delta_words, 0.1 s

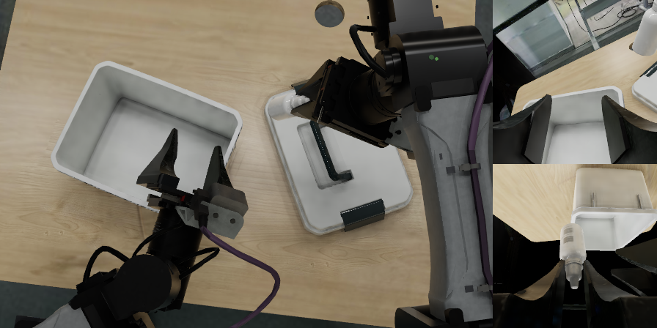R 74 701 240, -32 94 10, -31 -1 -95, 20. L -64 726 192, 28 -5 96, 87 44 -23, 57. Camera 949, 0 97 23, 100 0 0

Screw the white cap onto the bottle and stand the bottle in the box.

R left 10 down 12 away 2 tipaway 1 ccw 6 tipright 3 close 20 L left 36 up 19 near 5 tipnear 1 tipright 4
